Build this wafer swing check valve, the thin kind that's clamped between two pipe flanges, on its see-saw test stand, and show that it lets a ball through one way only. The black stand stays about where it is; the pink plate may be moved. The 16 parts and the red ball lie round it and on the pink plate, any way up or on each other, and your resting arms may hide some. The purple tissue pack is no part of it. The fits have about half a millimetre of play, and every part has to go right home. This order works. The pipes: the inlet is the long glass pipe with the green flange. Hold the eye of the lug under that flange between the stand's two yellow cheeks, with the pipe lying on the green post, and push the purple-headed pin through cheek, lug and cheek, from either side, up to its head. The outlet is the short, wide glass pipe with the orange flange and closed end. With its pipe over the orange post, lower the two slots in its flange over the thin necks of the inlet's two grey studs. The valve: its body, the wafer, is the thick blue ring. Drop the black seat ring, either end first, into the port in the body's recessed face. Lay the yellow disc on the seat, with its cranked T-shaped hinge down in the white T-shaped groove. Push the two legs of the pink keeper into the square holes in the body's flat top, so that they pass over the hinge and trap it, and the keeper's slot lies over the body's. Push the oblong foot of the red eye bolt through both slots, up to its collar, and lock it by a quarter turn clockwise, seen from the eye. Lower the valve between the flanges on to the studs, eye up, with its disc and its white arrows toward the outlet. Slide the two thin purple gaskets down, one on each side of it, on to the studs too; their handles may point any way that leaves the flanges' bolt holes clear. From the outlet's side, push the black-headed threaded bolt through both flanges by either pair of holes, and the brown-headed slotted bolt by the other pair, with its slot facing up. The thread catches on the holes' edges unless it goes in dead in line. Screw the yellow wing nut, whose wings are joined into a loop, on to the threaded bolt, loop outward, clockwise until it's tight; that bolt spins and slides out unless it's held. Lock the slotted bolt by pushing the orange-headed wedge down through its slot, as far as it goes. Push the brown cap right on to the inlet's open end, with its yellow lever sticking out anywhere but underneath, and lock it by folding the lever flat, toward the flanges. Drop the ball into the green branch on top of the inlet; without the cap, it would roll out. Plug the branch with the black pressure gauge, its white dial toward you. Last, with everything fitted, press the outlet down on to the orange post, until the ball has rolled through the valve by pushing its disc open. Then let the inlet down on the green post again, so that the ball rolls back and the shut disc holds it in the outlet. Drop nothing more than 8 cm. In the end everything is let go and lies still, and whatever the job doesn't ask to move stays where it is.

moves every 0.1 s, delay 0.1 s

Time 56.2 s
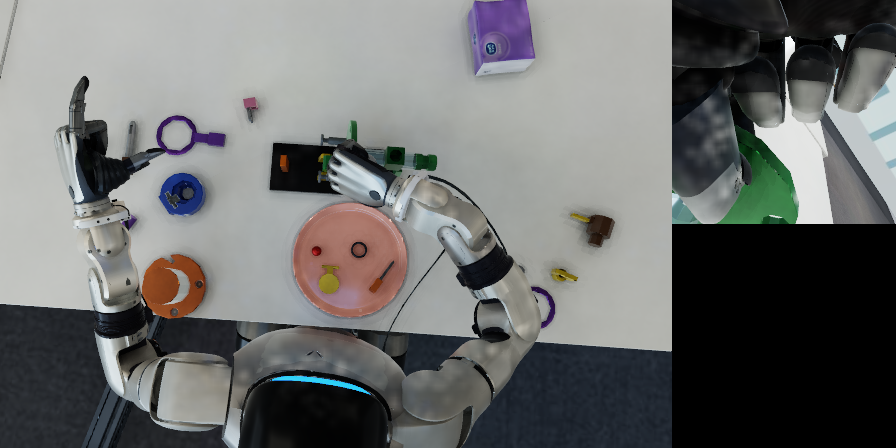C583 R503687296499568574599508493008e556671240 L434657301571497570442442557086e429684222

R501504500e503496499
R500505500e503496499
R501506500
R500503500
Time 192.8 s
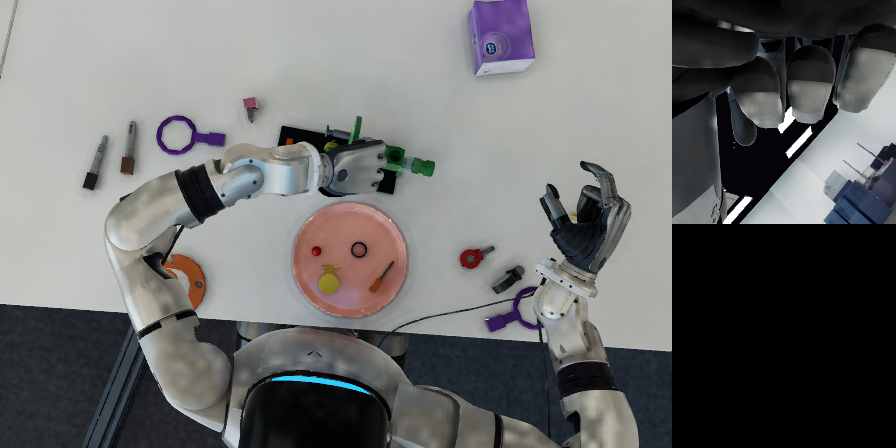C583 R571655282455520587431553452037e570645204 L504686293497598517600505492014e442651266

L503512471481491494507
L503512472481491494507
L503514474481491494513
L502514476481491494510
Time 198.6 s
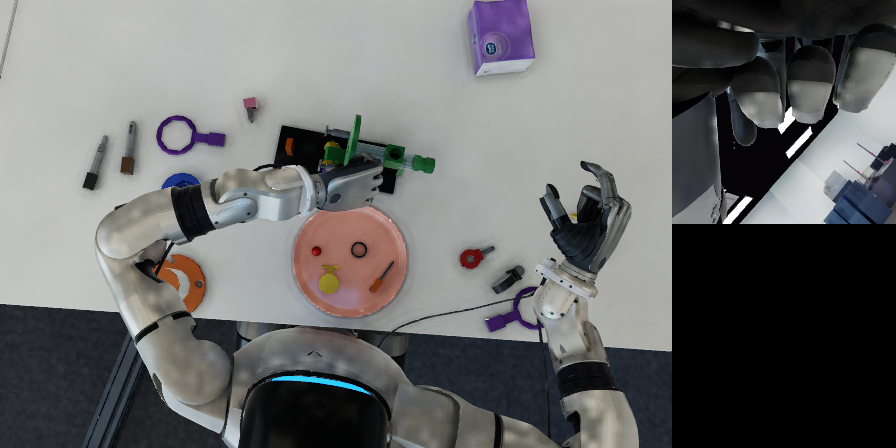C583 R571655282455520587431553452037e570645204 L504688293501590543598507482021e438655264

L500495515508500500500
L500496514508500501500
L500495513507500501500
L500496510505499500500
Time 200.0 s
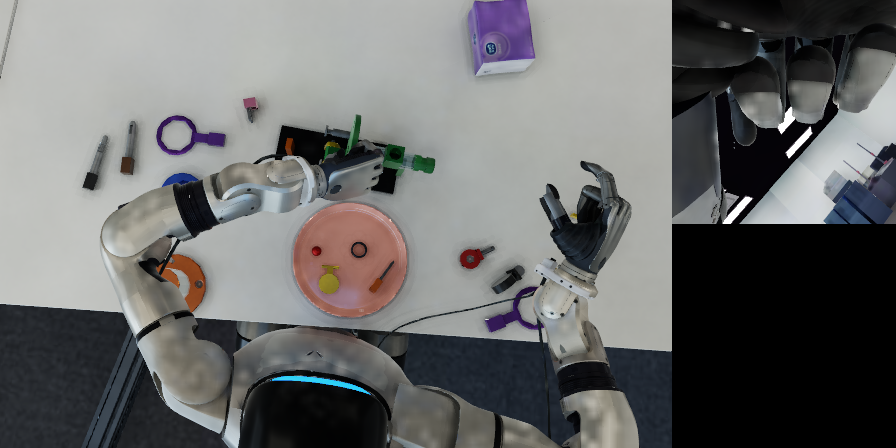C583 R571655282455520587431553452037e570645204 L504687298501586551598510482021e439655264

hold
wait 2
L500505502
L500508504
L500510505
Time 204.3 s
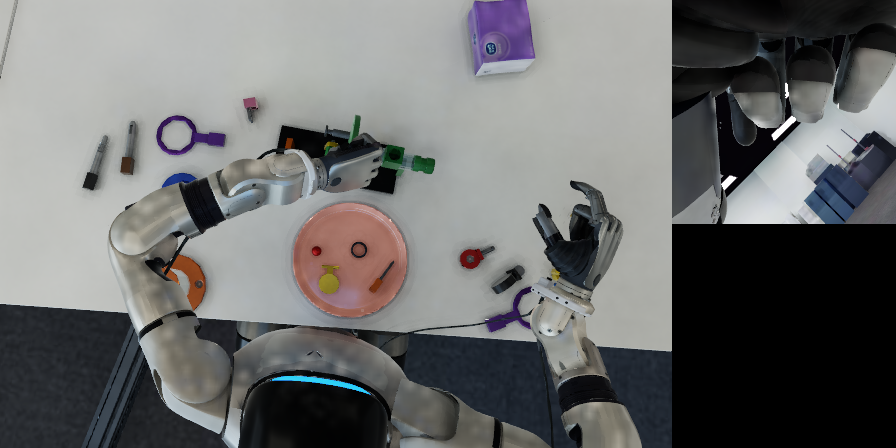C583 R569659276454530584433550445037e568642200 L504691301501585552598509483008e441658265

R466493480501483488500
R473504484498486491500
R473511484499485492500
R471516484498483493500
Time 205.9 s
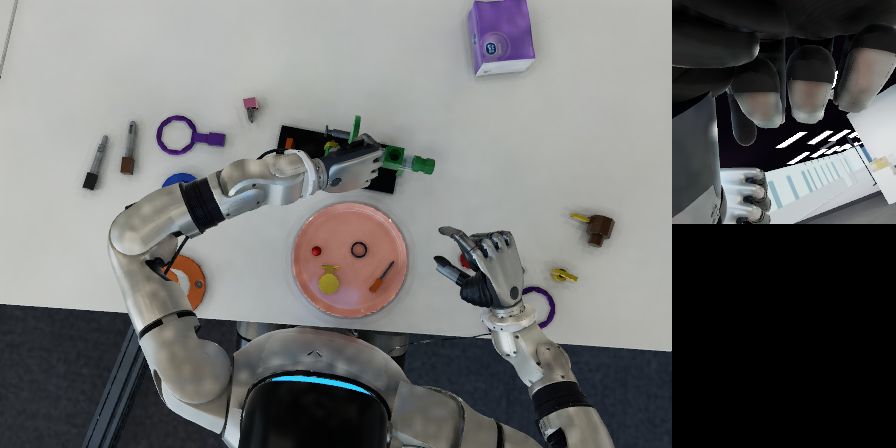C583 R534676263427551545501567425037e568654198 L504691301501585552598509483008e441657265

R475523497501491489500
R473524497501492487500
R470526499503492484500
R476519500503494489500
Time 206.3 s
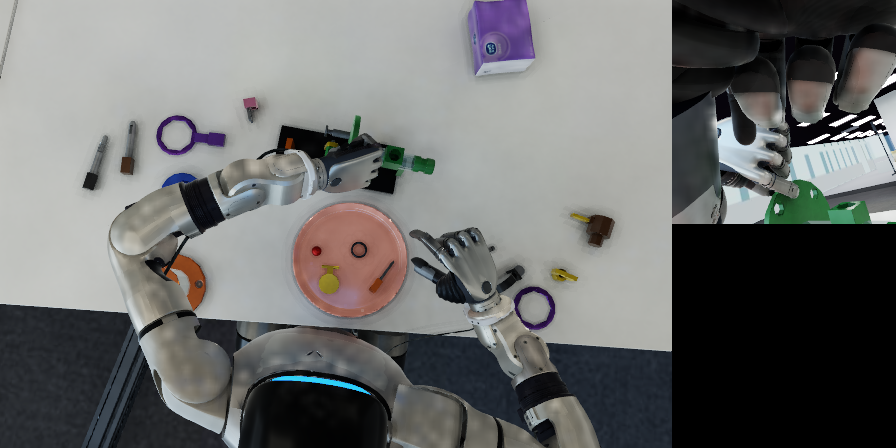C583 R526682264431560540517568428037e567660199 L504691301501585552598509483008e441657265

R476520500503495487500
R473521502503495484500
R468522506505495480500
R468523507506495478500
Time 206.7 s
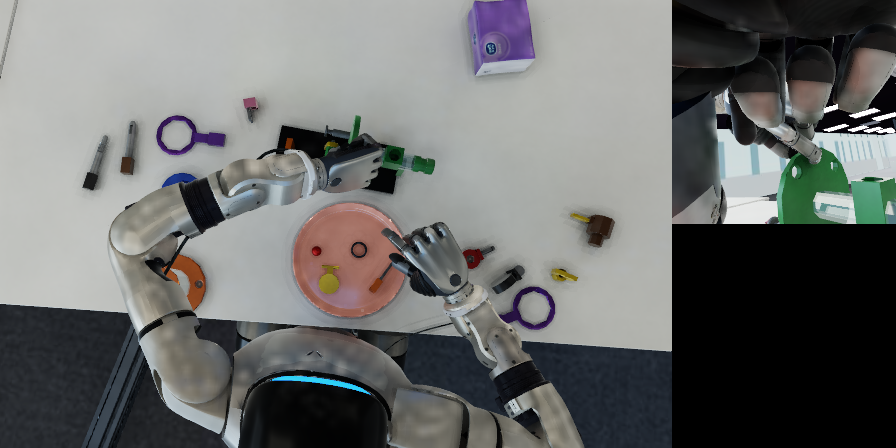C583 R516690266442571540536566434037e564669202 L504691301501585552598509483008e441657265

R469522508506496478500
R469521509507496479500
R470519510507496479500
R471518511508496479500
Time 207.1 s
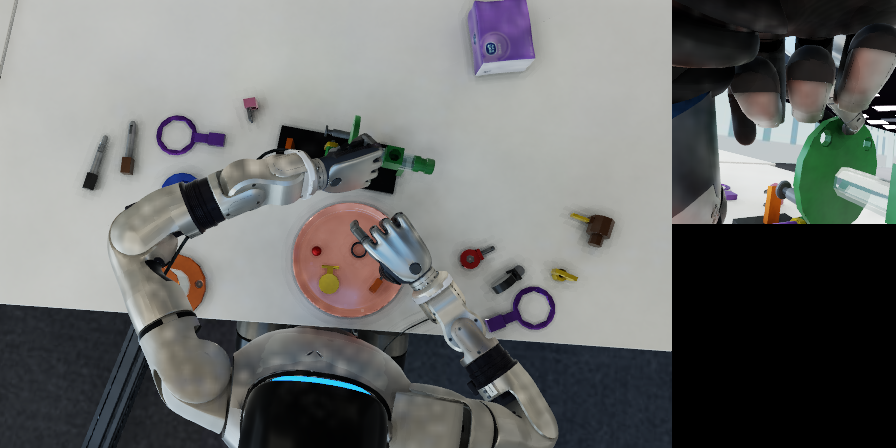C583 R508697270458580544553560440037e561676207 L504691301501585552598509483008e441657265

R472518513508496479500
R471517514509495480500
R471517515510494481500
R471517515511493481500
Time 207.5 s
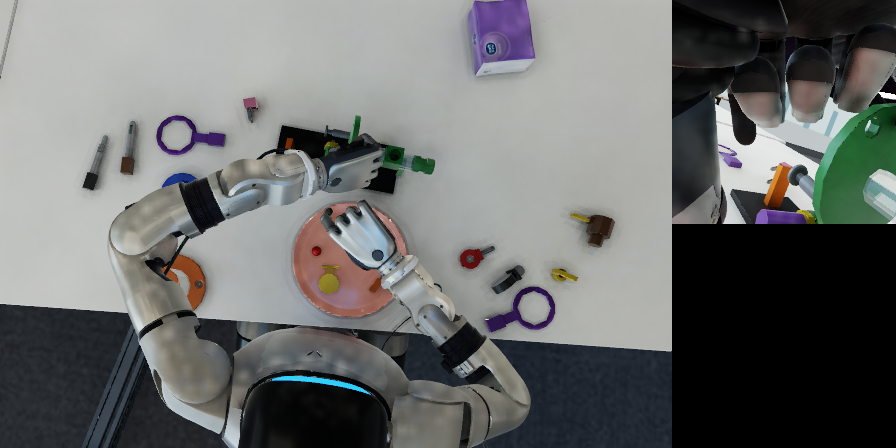C583 R498703276477583551569551448037e555683215 L504691301501585552598509483008e441657265

R472517517513491483500
R474516517514491485500
R480511511510492490500
R485509510508493493500
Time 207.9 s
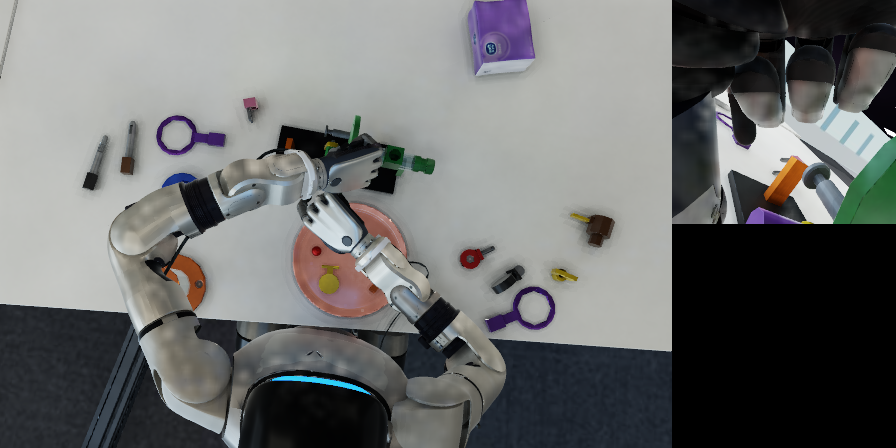C583 R491709283489579561582542461037e548687224 L504691301501585552598509483008e441657265

R487507511507494496500
R486507511506494497500
R487505509505495498500e495495519
R490500506504496499500e499493518
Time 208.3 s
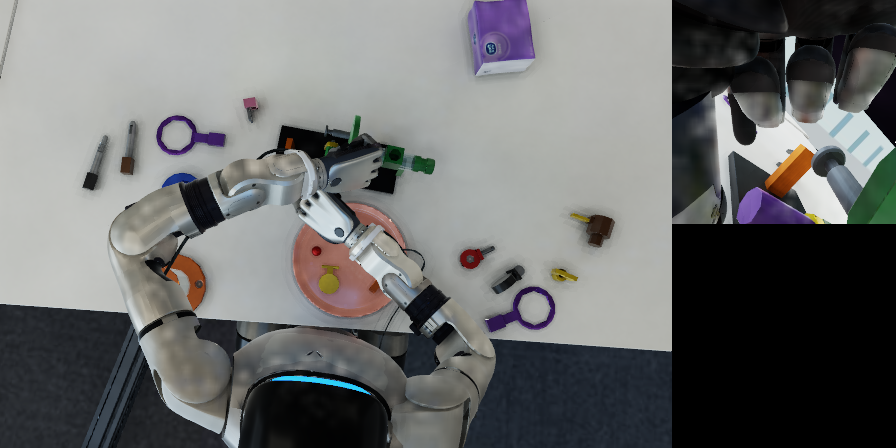C583 R489714288492574567587537468037e545687229 L504691301501585552598509483008e441657265

R491498503502497501500
R493499501
R493496503500498502500
R492494504501498502500
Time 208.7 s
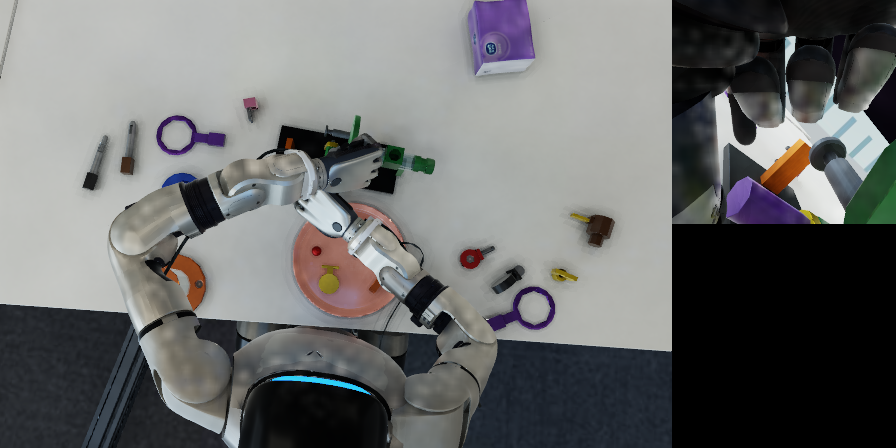C583 R489715290493574567588537469037e545685232 L504691301501585552598509483008e441657265

R492493504501497502500
R493494504501498502500e500494511
R493494504501498503500e500494511
R491493503501498503500
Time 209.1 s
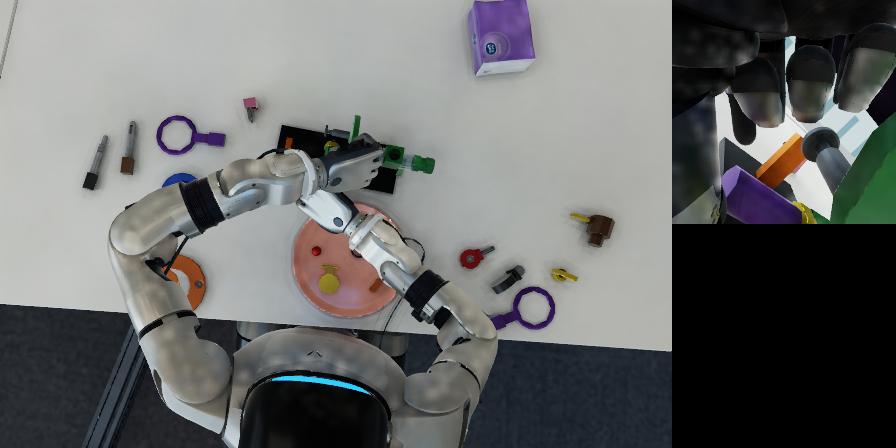C583 R489715291493574567588536470037e545685234 L504691301501585552598509483008e441657265

R492493502502499503500
R492492502502499502500
R492491502502499502500
R493492502502498502500
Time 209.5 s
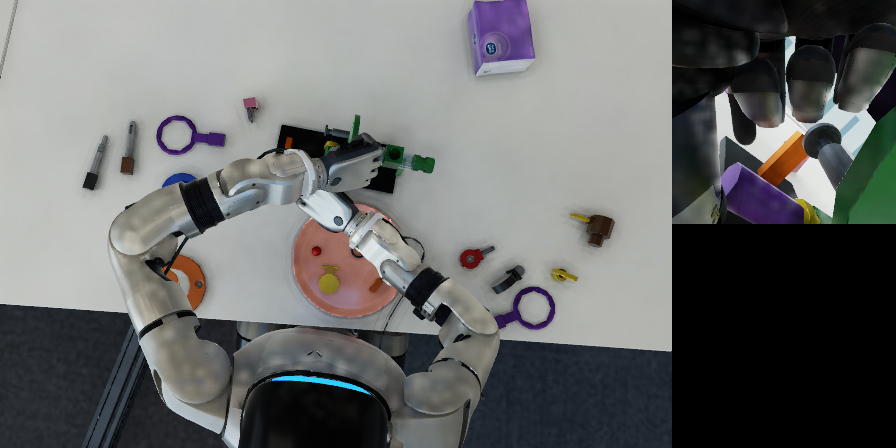C583 R489715292493574566588536469037e545684235 L504691301501585552598509483008e441657265

R492492501502498503500
R493492501502498503500
R494493501502499502500
R495493501502499502500
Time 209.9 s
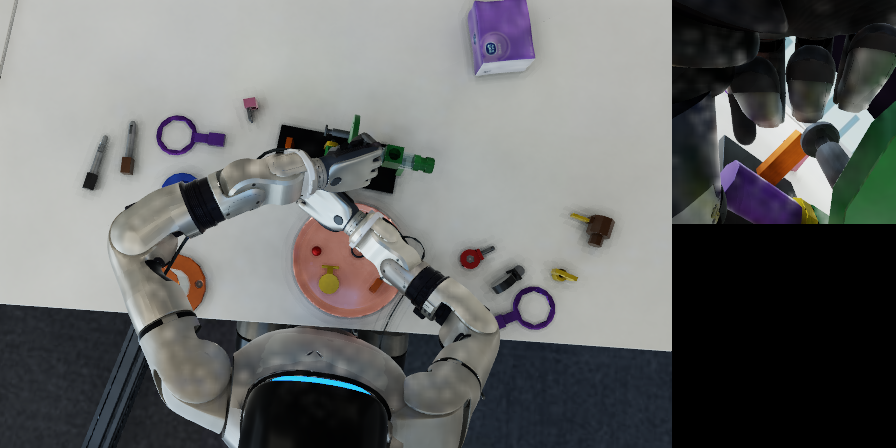C583 R489715292493575566588536469037e545683236 L504691301501585552598509483008e441657265

R495494501502499502500
R495494500502499502500
R496494500
R496495500
R497495501
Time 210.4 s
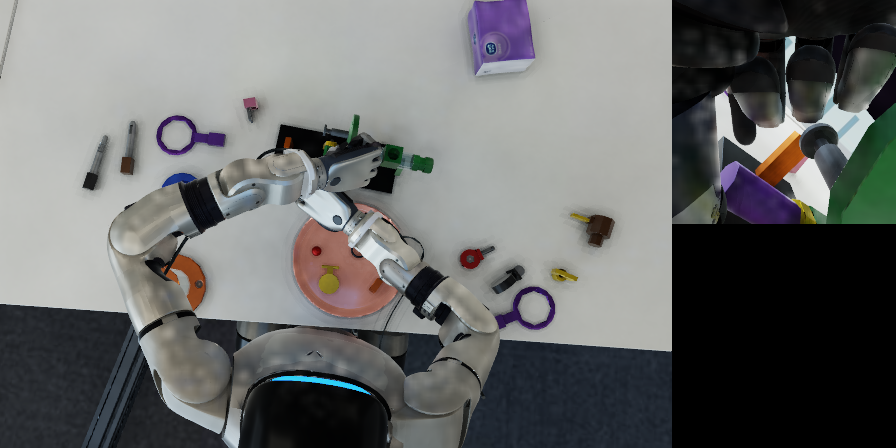C583 R489715292492574566588536469037e545683236 L504691301500585552598510483008e441657265

R497496501
R498497501
R498497501
R498497501
R498497501
R498497500
R499498500
R499498501
R499498501
R499498500
R499498500
R499498500
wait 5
L501500500500500500514
L501500500500500500512
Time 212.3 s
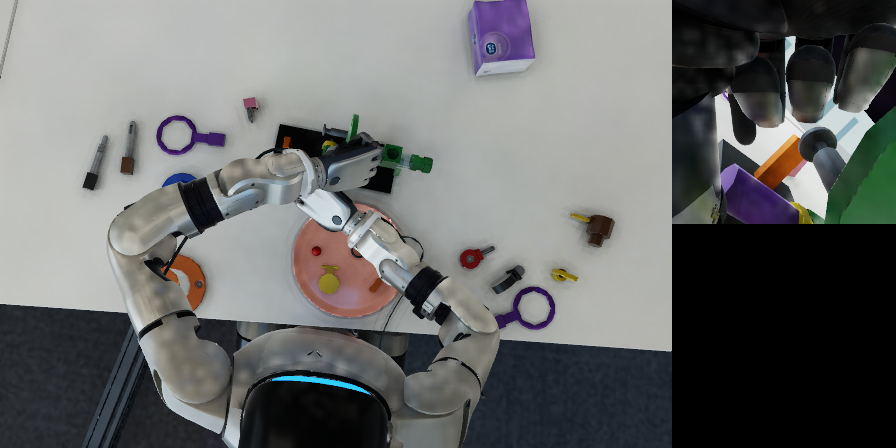C583 R489714292492574567588537470037e545683236 L503691302500585553598510484008e441657265

L501500500500500500507
R508512500496502495500
R513523496493503493500 L498501500
R510518496494502495500 L498501500
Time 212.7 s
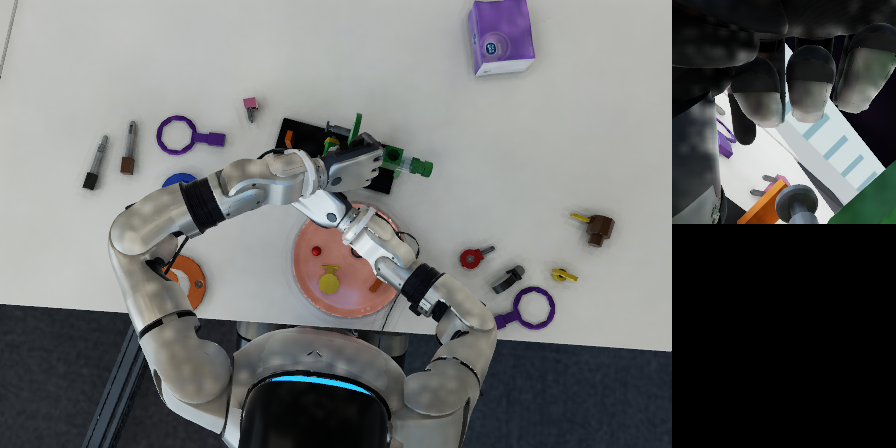C583 R485709293486570571586543474037e544683237 L504691301501585552598509483013e441658265

R507513496496501496500
R506512497496501496500
R506511497497501497500
R505510497497501497500
R504509497497501497500
R504509497497501497500
R504509497497501498500
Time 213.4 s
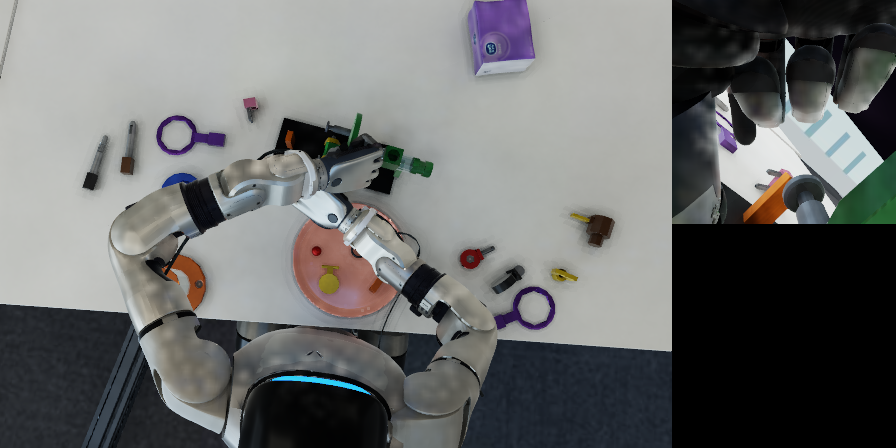C583 R486710293487570570587543474038e544683237 L504691301501585552598509483013e441658265

R504509497497501498500
R504509497497501498500
R504509497497501498500
R504509497497501498500
R504509497497501498500
R504509497497501498500
R504508486497501498500
R503506475497502498500
R513501471494506503500
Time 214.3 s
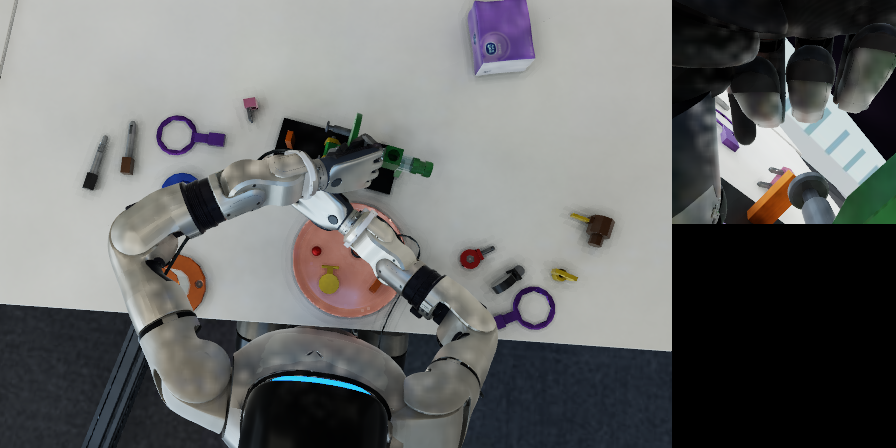C583 R487713290490573567587539470038e545684235 L504691301501585552598509483013e441658265

R512478478498509513500
R519475485496512516500
R520473491495513518500
R520473494494513519500
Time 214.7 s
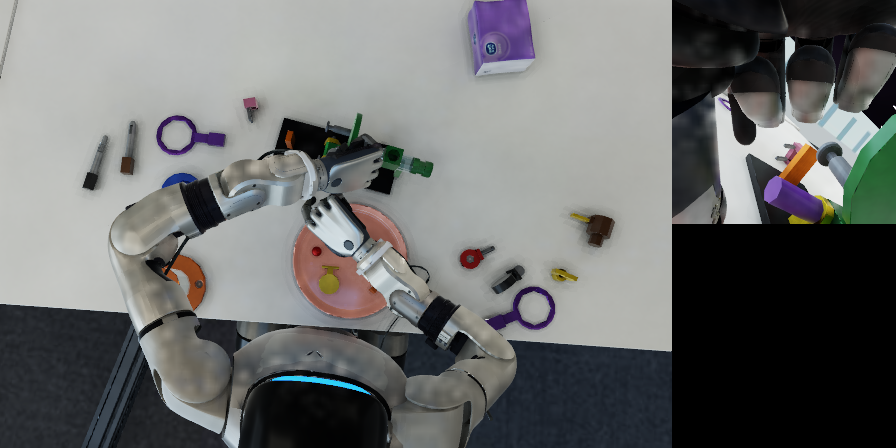C583 R495711281491579560578543455038e552684224 L504691301501585552598509483013e441658265

R520474494494513519500
R520474495494512520500
R521475495494512519500
R522475496494512519500
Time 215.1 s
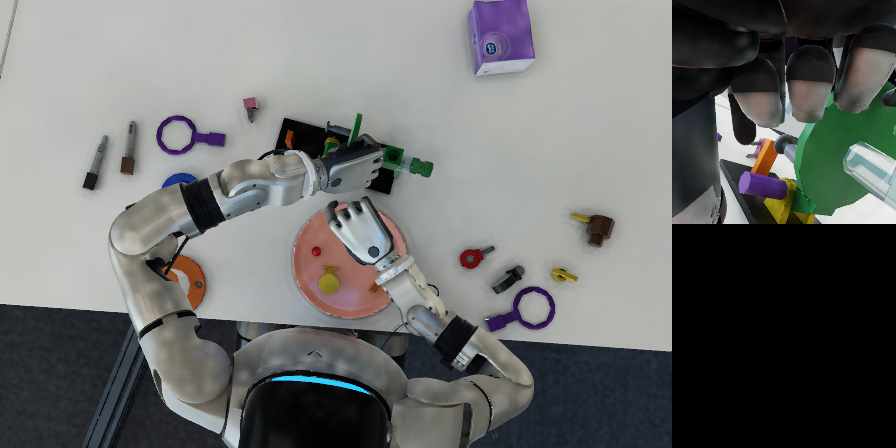C583 R503706278485583554563550440038e556681218 L504691301501585552598509483014e441658265

R522475496494512519500
R522475497494512519500
R522475497494512519500
R523474497494513519500
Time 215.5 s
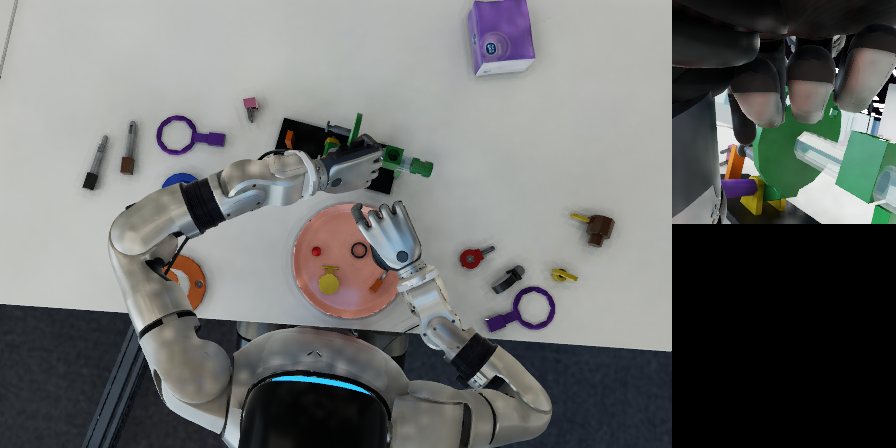C583 R511701276476585546543552426038e561677211 L504691301501585552598509483014e441658265

R523474498494513519500
R524473499495513519500
R525473499496513518500
R526473499497514518500
